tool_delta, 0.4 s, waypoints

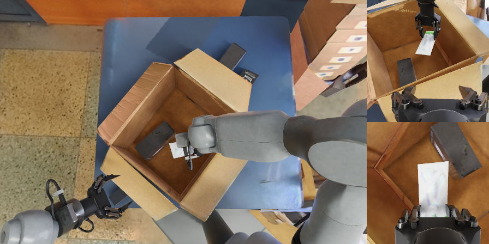R 41 932 77, -6 100 -4, -22 3 98, 50. L -184 777 -69, 51 82 27, 46 1 -89, 89. Camera 1138, 0 98 18, 100 0 0

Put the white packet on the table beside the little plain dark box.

R512499406499505491458 L590483530496494506501
